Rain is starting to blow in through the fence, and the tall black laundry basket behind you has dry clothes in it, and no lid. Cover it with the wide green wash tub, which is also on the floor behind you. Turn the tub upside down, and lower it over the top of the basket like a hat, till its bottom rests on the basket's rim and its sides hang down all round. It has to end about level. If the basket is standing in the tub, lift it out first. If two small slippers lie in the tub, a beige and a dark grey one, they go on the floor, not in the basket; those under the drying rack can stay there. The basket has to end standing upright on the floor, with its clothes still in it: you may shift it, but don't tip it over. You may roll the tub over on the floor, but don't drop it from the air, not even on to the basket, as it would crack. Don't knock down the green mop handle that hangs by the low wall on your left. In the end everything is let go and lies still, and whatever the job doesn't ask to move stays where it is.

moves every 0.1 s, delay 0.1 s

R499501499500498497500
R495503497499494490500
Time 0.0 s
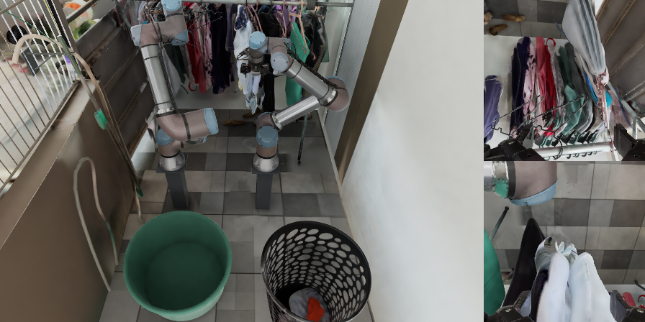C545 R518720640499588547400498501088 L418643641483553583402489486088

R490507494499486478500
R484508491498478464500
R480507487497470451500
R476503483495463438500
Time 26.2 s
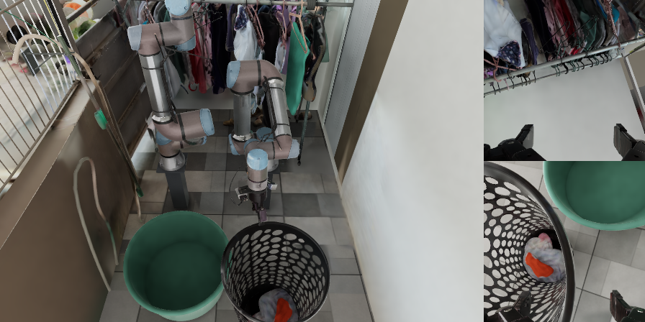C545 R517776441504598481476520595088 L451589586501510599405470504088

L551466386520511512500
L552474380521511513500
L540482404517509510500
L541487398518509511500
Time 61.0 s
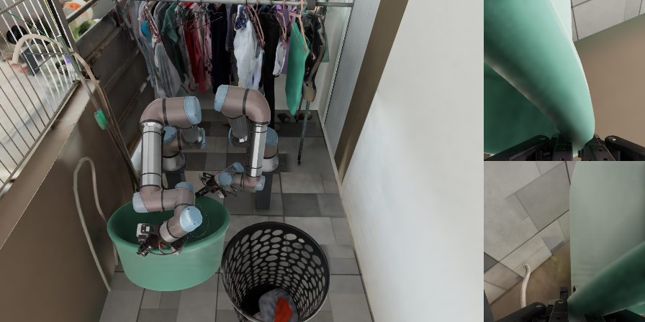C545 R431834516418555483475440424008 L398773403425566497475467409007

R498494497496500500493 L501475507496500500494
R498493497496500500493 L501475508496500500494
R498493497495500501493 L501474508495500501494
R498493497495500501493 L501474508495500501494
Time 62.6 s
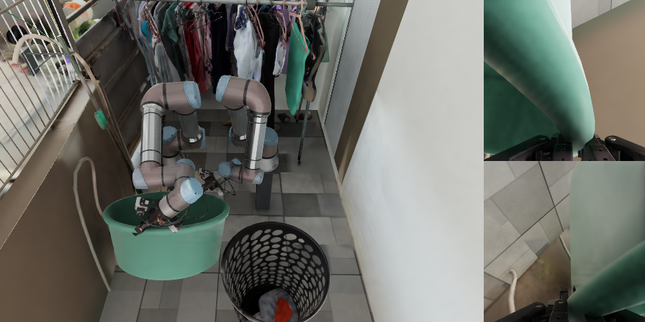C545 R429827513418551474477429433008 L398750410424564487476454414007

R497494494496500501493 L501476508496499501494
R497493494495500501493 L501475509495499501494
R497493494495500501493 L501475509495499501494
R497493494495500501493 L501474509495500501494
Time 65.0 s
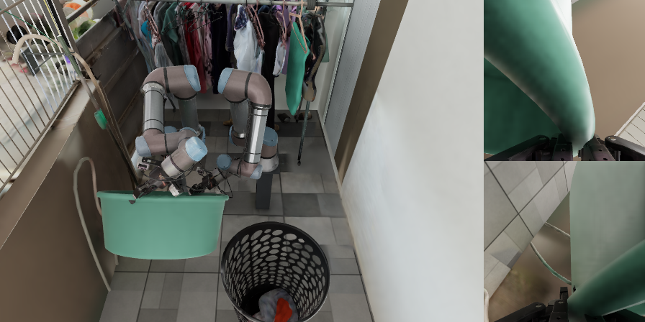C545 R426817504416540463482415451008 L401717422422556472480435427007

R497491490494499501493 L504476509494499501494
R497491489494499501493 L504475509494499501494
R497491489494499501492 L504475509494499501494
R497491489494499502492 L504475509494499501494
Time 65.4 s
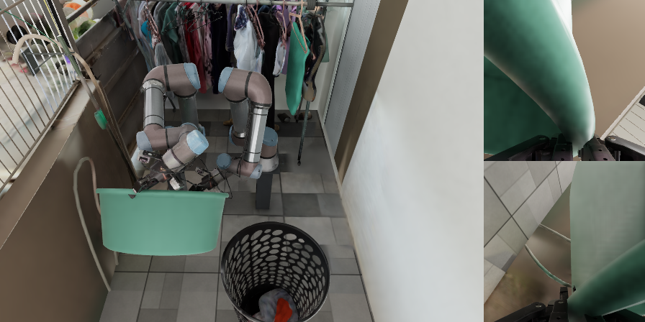C545 R426815502416537461483413454008 L402712424422554469481432429007

R497491488494499502492 L504475509494499501494
R497491488494499502492 L505474510494499501494
R497491489495499501493 L505475509495499501494
R498491489495499501493 L505475510495499501494
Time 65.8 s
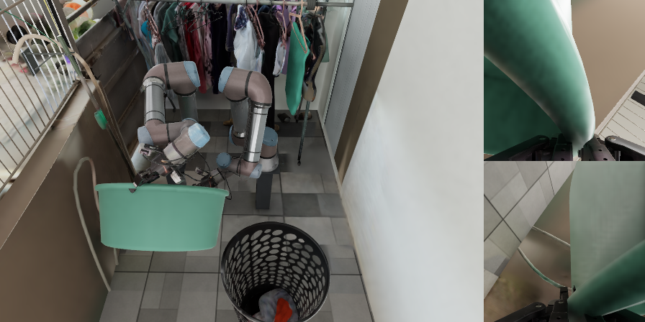C545 R425813499416534458484410458008 L403706426421551465483428433007

R498490488495499501493 L505475509494499501494
R498489487494498501493 L506474509494499501494
R498489486494498501493 L506474509494499501494
R498489486494498501493 L506474509494498501494
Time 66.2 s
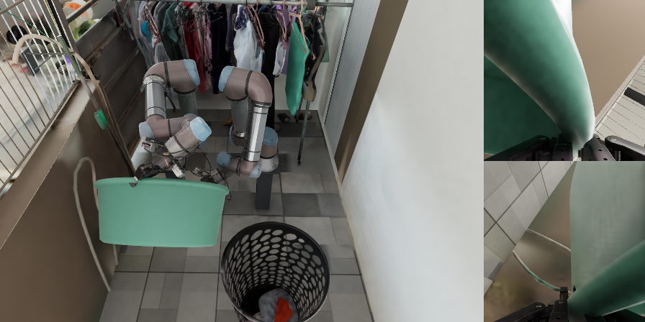C545 R425811497416532456485409462008 L404701428421549463484426435007

R498489486494498501493 L506474510494498501494
R498489486494498501492 L506474510494498501494
R498490487494498501493 L506476509494498501494
R498490487494498501493 L506477509494498501494
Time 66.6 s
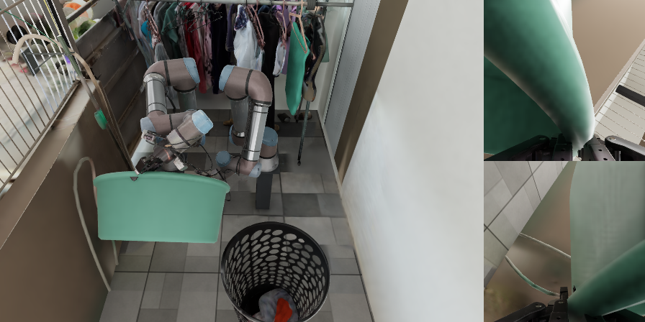C545 R424809494417529453487407466008 L406695430422547459486423438007

R499490486494498501493 L507477509494498501494
R499489486494498501492 L507476509494498501494
R500489485494498501493 L507476510494498501494
R500488485494497501493 L507475510494497501494
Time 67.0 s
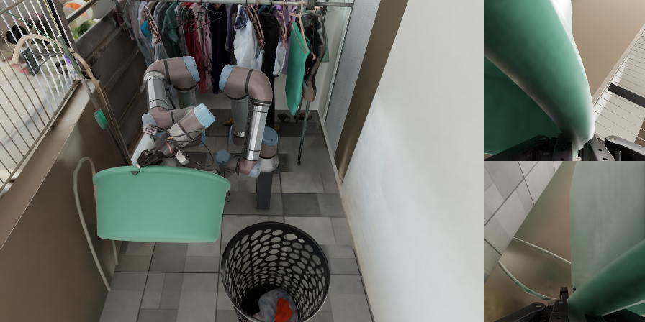C545 R424807492417527451488406469008 L407691431422545456487420441007

R500488485494497500493 L508475510494497501494
R500488484494497500493 L508475510494497500494
R500488485494497500493 L507476509494497500494
R501488485494497500493 L507477509494497500494
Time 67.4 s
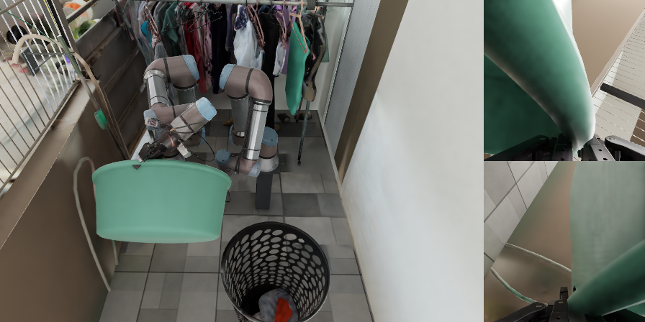C545 R424804488419524447489404474008 L409685434423542452489417445007

R501487484494497500492 L508476509493497500494
R502487484493496500492 L508476509493497500494
R502487483493496500492 L509476510493496500494
R502487483493496500492 L509476510493496500494
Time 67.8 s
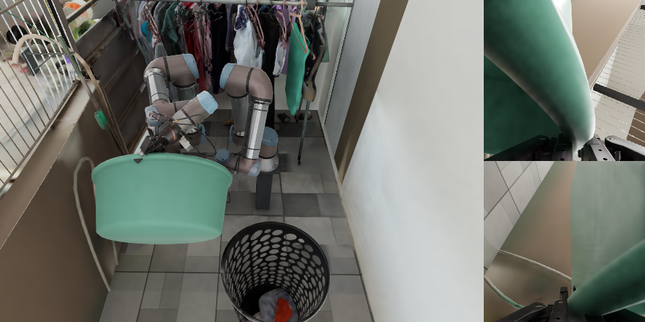C545 R425801485420522444489403477008 L411680435424540449490415448007

R503486483493496500492 L509476510494496500494
R503486483494496500492 L509476510494496500494
R503486483494496500492 L508476510494496500494
R504486482494496500492 L509476510494496500494
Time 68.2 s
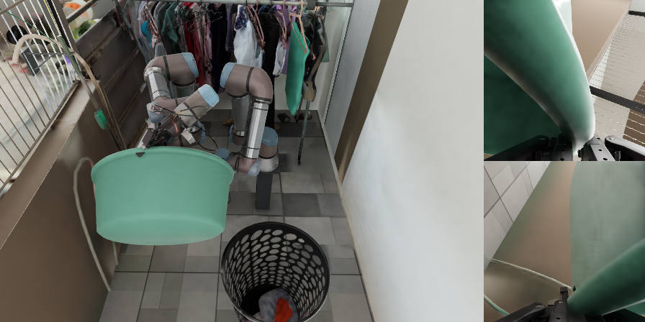C545 R425799482422519441490402482008 L413675437426537444492412452007

R505485481493495500492 L509476510493495499494
R506485481493495500492 L509476510493495499494
R507484480493494499492 L509476510493495499494
R507484480493494499492 L509476509493495499494
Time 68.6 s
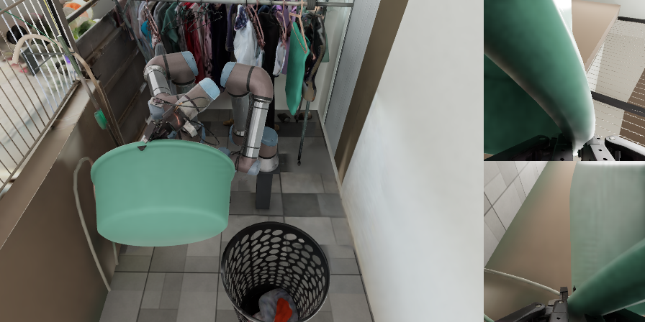C545 R426795478424516437490401486008 L416670439428535440494410456007

R507484480493494499493 L509476510493494499494
R508484480493494499493 L509476510493494499494
R507486482494495499492 L508479509494495499494
R508486482494495499492 L508480509494495499494
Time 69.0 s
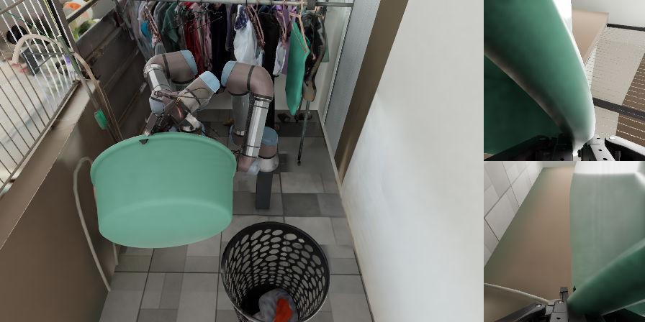C545 R428792473428513432490401492008 L418664441432531434495408462007

R509486482494495499492 L508480508494495498494
R510485481494494499492 L508480508494494498494
R511485480494494499492 L508480508493494498494
R511484480493494498493 L508480509493494498494
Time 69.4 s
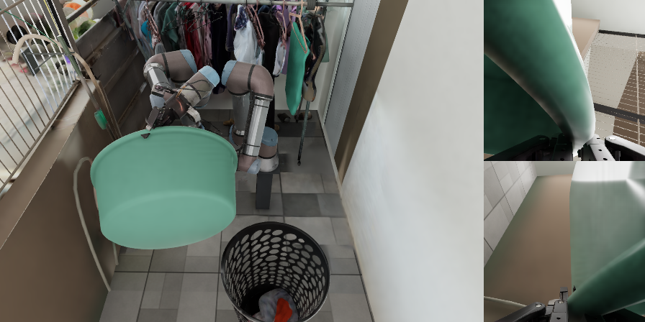C545 R430789470430511429489401495008 L420660442435529430495406465007

R512484480493494498493 L508480509493494498494
R512484480493494498493 L508480509494494498494
R512485481494494498493 L508481509494494498494
R512485481494494498493 L508482508494494498494
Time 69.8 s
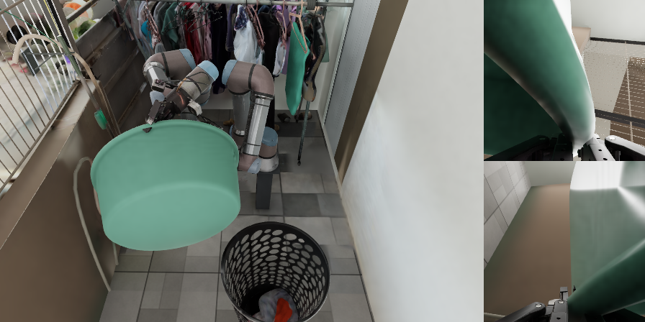C545 R433786465434508425488401500008 L422656444439527426496405470007

R513485481494494498493 L507482508494494498494
R514485481494494498493 L507483507494494498494
R514485481494493498492 L507483507494494498494
R515485482494493498492 L507484507494494498494
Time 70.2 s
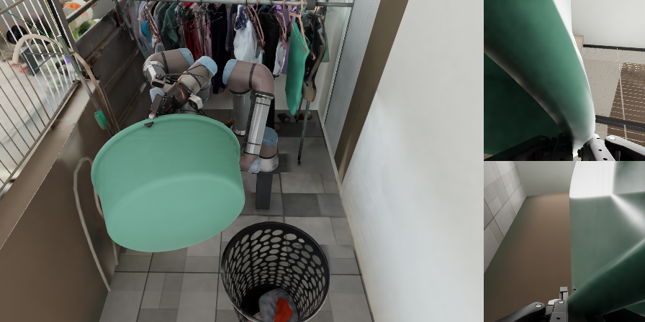C545 R436782461438506422486401504008 L424652445443524421496404474007

R515485482494493498492 L506484507494494498494
R515485481494493498492 L506484507494494498494
R515486482494494498492 L505485507495494498494
R515486482494494498492 L505485507495494497494
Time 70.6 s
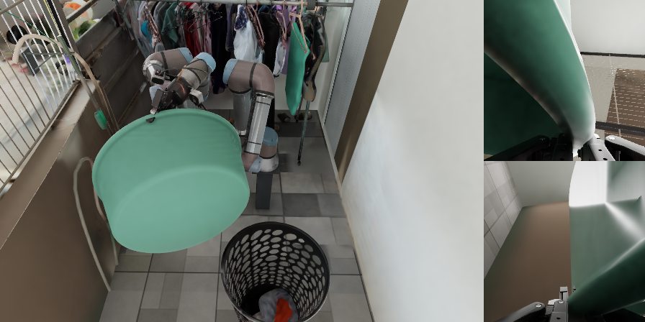C545 R439779457443503418484402508008 L426648447448521417495402478007

R516486482495494498492 L505486506495494497494
R517486483495494498492 L504486506495494497494
R517486483495494498492 L504487505495494497494
R517486483495494497492 L504487505495494497494
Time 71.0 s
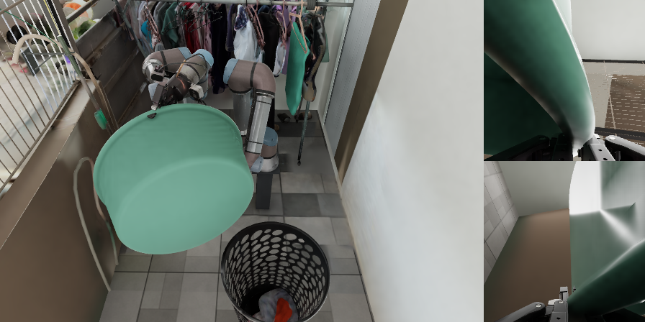C545 R443776454446501416482402510008 L427645447452519414494402481007

R517486483495494497492 L504487505495494497494
R518486483494493497492 L504487505494494497494
R516487484495494498492 L504488505495495497494
R517487484495494498492 L503489505495495497494
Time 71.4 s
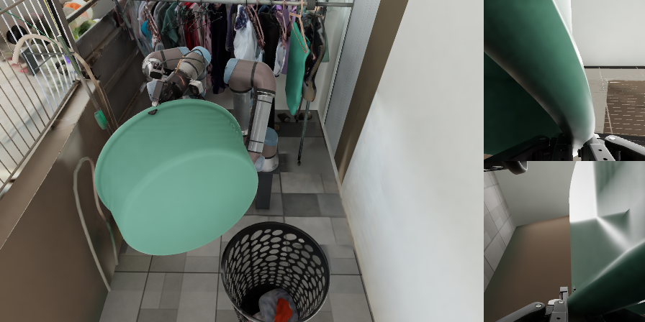C545 R447773450451499413479403513008 L429643448458516411493401485007

R518487484495494498492 L503489505495495497494
R519487484495494497492 L502490504495495497494
R519486484495494497492 L502490504495494497494
R520486484495494497492 L502490504495494497494
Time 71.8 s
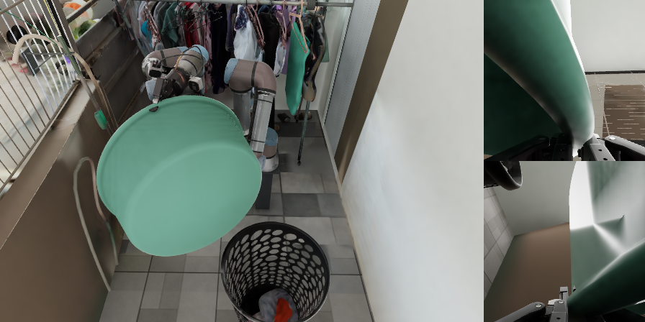C545 R451771447455496411476404516008 L430640449462514409491401489007

R520486484495494497492 L502490504495494497494
R520486484495494497492 L503490504495494497494
R518487485495494497492 L503491503495495497494
R518487486495494497492 L503492503495495497494
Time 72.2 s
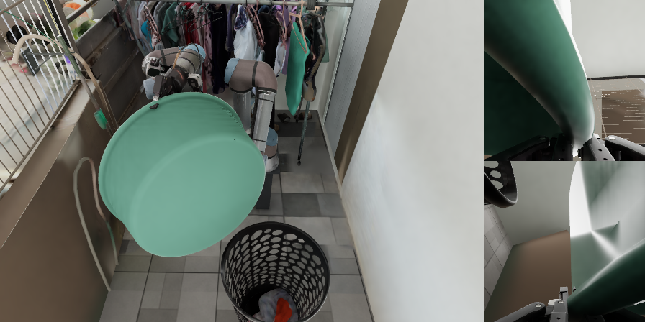C545 R455768444459495409473405518008 L431639449466512407489401491007

R519488486495494497492 L503492502495495497494
R520488486495494497492 L502493502496495497494
R521487486495494497492 L502493502496495497494
R521487486495494497492 L502493502496495497494
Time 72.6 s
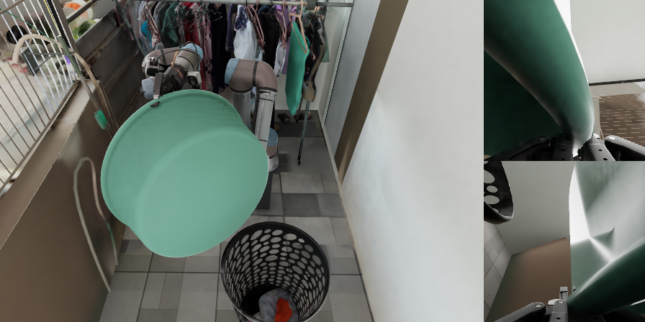C545 R460766441463492407470407520008 L432637449471509405487401495007

R521487485495494497492 L502493502495495497494
R521487485495494497492 L502493502495495497494
R521487486495494497492 L501494502495495497494
R521487486495494497492 L501494502496495497494
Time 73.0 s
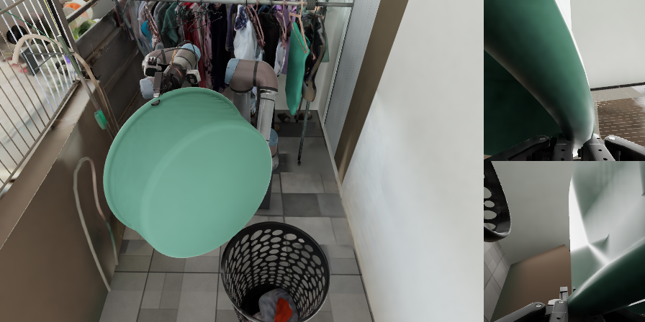C545 R464763438467490406466408522008 L433636450476506403485401498007

R521488486495494497492 L501495502496495496494
R522488486495494497492 L501496501496495496494
R522488486495494497492 L501496501496495496494
R523488487495494497492 L502496501496495496494
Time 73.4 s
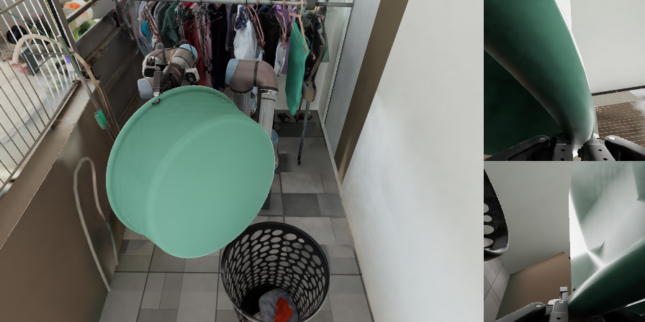C545 R468761435471488405463410523008 L433635450480504402482402499007

R523488487495494497492 L502496501496495496494
R523487487495494497493 L502496501495495496494
R522488487496495497493 L501496501496495497494
R522488487496495497493 L501497500496495497494
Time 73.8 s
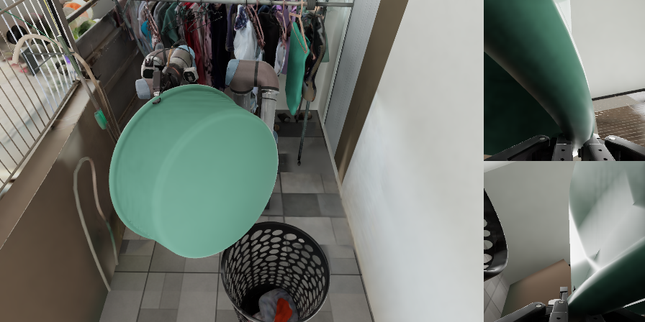C545 R473759433474485404460412525008 L434634449484502401479402502007

R522489487496495496493 L501498500496496497494
R522489488496495496493 L502498499496496496494
R522489488496495496493 L502499499496496496494
R522489488495495496493 L502499499496496496494
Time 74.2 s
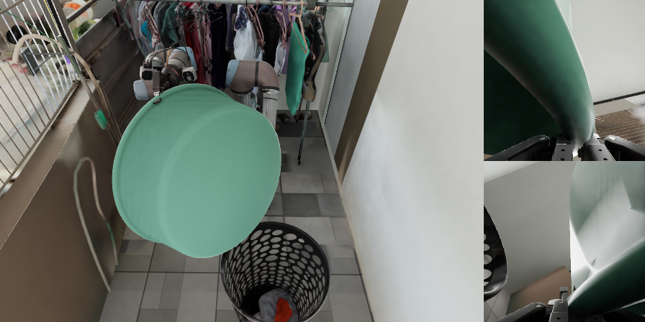C545 R478757430478483404456414525008 L434634449488499401477403504007

R523489488495495496492 L502499499496495496494
R523489487495495496492 L502499499496495496494
R521489488496495497492 L501500499496496497494
R521490488496496497493 L502501499496496497494
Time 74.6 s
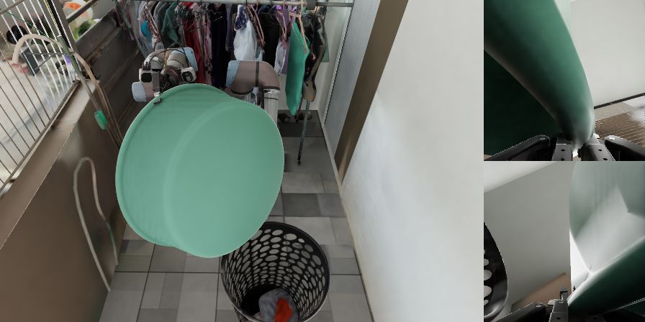C545 R483755428481481404453416526008 L435634448492496400473404506007

R522490488496496497493 L502501499496496497494
R522490488496496497493 L502502498496496496494
R523490488496496496493 L502502498496496496494
R523490488495495496492 L502503498496496496494
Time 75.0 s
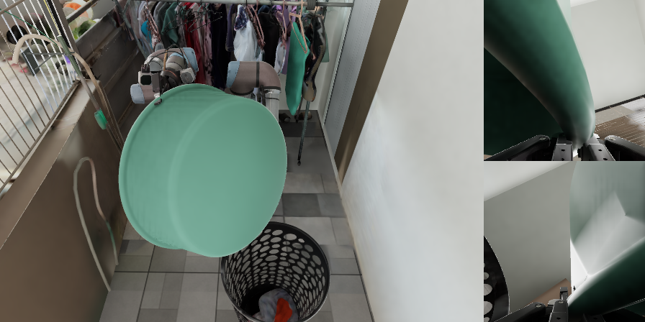C545 R488753425484479404450418527008 L436634448495493400471405508007

R523491488495495496493 L502503498496496496494
R523491488495495496493 L502503497496496496494
R523491489496496496493 L502503497497496496494
R523491489496496496493 L502504496497496496494
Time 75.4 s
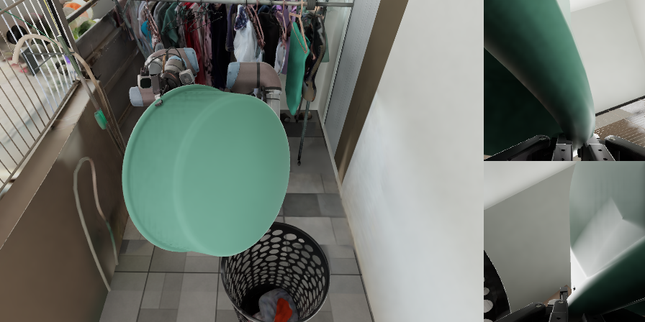C545 R494751422487475404446421528008 L436635447499490401467406510007

R523491489496496496493 L502505496497496496494
R523491489496496496493 L502505496497496496494
R523492489496496496493 L502506496496496496494
R524491489496496496493 L503506496496496496494
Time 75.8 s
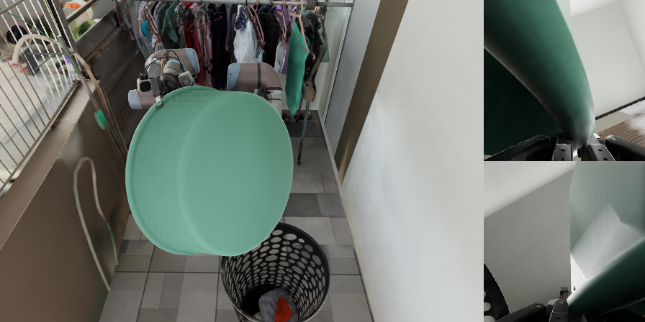C545 R499750420489473404443423528008 L437636446501487401464408511007

R524491489496496496493 L503506496496496496494
R524491489496496496493 L503506496496496496494
R522492489496496496493 L503506496497496496494
R522492489496496496493 L502506495497496496494
